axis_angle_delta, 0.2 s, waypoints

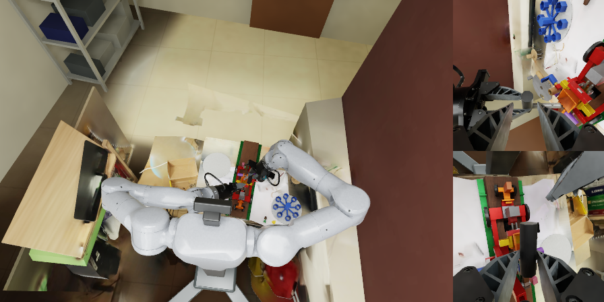R 344 -134 208, -6 44 -90, 23 88 42, 18. L 291 -93 227, 51 -77 -39, -4 43 -90, 28. Camera -155 -47 1355, 48 3 -88, 10 -99 2

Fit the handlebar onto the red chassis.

right position: 0.0 0.0 0.0; rotation: 0.57 -0.82 0.00 0.3; gripper: 0.0
left position: -0.4 0.3 0.0; rotation: 0.81 -0.05 -0.58 0.4; gripper: 2.8
